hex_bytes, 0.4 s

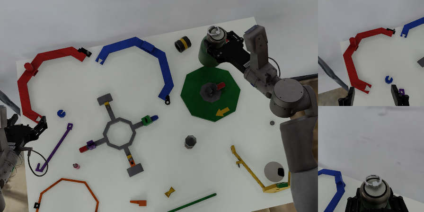R 157 798 459, -58 27 77, 80 0 60, 50. L -355 855 242, 6 59 81, 100 1 -8, 70. Camera 960, 0 95 31, 100 0 0

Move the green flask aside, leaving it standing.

7E3A338347887FA81EDDB800800800800800800000
